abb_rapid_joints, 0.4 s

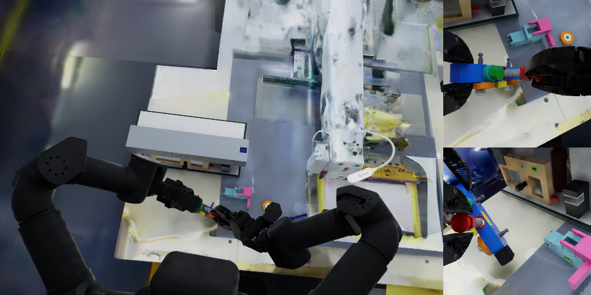R joints -98 -38 147 -133 164 -29 23, 321 -13 158, 36 67 -65, -61 -36 -71, 26. L joints -118 30 -148 -122 54 21 -9, 357 91 167, 8 -32 -95, -93 33 -18, 26. Camera 62 -41 1441, 37 2 -93, 9 -100 1
T_ROB_R: MoveAbsJ [-97.8,-38.3,146.8,-132.6,164.1,-28.6,22.7], vmax, fine, tool0;
T_ROB_R: g_MoveTo 25.6;
T_ROB_L: MoveAbsJ [-118.1,30.5,-148.3,-122.1,53.7,21.2,-8.9], vmax, fine, tool0;
T_ROB_L: g_MoveTo 25.9;

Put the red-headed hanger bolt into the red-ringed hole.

T_ROB_R: MoveAbsJ [-98.0,-33.9,147.6,-130.1,160.3,-27.2,25.8], vmax, fine, tool0;
T_ROB_R: g_MoveTo 20.2;
T_ROB_L: g_MoveTo 0.0;
